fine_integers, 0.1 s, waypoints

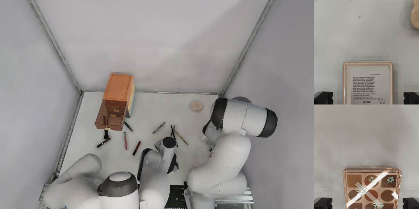R 226 -445 30, -16 17 -97, -69 -73 -2, 76. L 187 -111 42, 0 0 -100, 80 60 0, 77. Camera -165 -30 1181, 56 -2 -83, 0 -100 2
22576,-44492,3017,-28070,11121,3200,7631,18685,-11118,4161,14052,28092,-25,7734

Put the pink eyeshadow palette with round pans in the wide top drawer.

22254,-44691,1495,-28155,11154,3524,7794,18714,-11035,4211,13916,28130,-54,7800
